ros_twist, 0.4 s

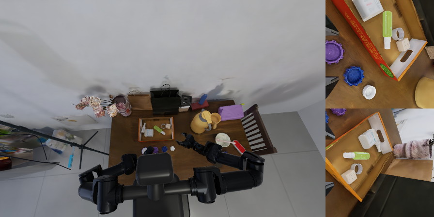R 319 -193 177, 60 61 -52, 71 -71 -1, 68. L 238 36 103, 50 -44 -74, -66 -75 0, 67. Camera 79 -47 1308, 42 -2 -91, -9 -100 -2

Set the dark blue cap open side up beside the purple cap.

right_twist: {linear: {x: 0.000, y: 0.000, z: 0.000}, angular: {x: 0.00, y: 0.00, z: 0.00}}
right_gripper: {position: 0.068}
left_twist: {linear: {x: -0.011, y: 0.140, z: 0.014}, angular: {x: -0.02, y: -0.03, z: -0.01}}
left_gripper: {position: 0.068}
